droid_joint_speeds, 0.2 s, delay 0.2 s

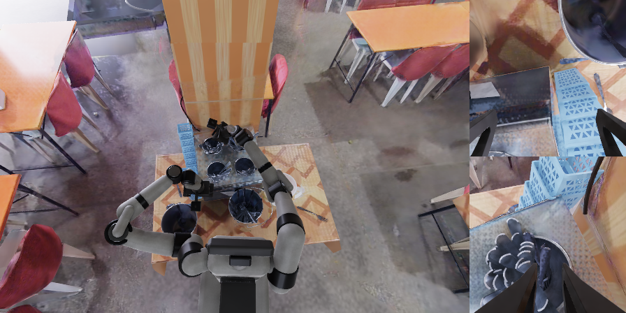R joints -47 -3 -29 -72 -10 40 -63, 599 143 334, 16 70 -70, 99 -15 8, 22. L joints 51 114 81 -133 13 -49 -82, 307 188 268, 1 1 -100, -2 100 1, 89. Camera -121 23 1398, 50 0 -87, 4 -100 2

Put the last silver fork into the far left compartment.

[-0.04, 0.20, -0.05, -0.20, 0.02, 0.02, -0.06, 0.75, 0.00, 0.00, 0.00, 0.00, 0.00, 0.00, 0.00, 0.00]
